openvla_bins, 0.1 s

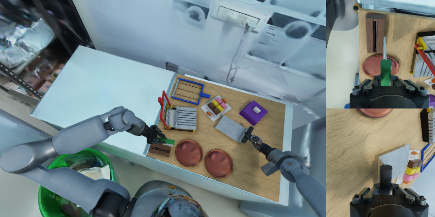R 467 148 999, -24 -37 89, -58 -69 -44, 24. L 12 165 916, 63 42 66, 20 -90 38, 22. Camera 1068, 0 -42 -91

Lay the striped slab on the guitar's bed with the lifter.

130 126 129 127 133 140 1 137 120 127 130 125 124 0
